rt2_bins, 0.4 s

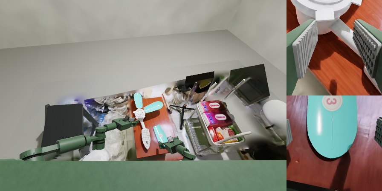R 422 -169 67, 49 16 -86, 36 -93 3, 83. L 572 59 99, 51 -53 -68, -55 -80 22, 38. Base. Camera 114 2 1010, 62 -1 -79, 0 -100 0

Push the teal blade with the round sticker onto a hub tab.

0 128 128 128 128 128 128 6 137 142 128 127 127 131 129 128 128 128
